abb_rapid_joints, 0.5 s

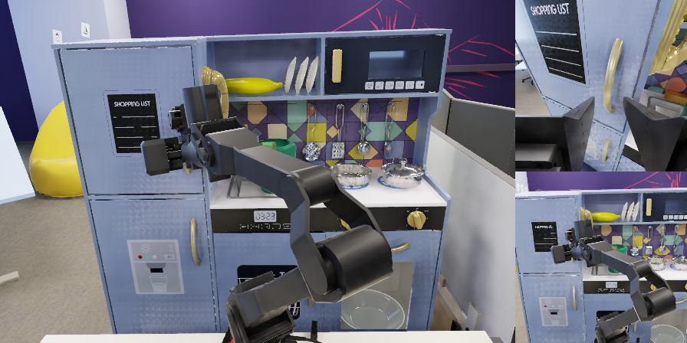R joints 33 44 42 -13 6 2, 268 153 295, 86 44 -26, 45 -89 0, 34. Camera -465 -24 528, 93 5 -36, 4 -100 -3
MoveAbsJ [33.3,43.8,41.9,-13.2,6.2,1.7], vmax, fine, tool0;
g_MoveTo 34.5;

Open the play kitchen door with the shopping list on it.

MoveAbsJ [33.2,48.2,42.6,-9.3,6.9,1.6], vmax, fine, tool0;
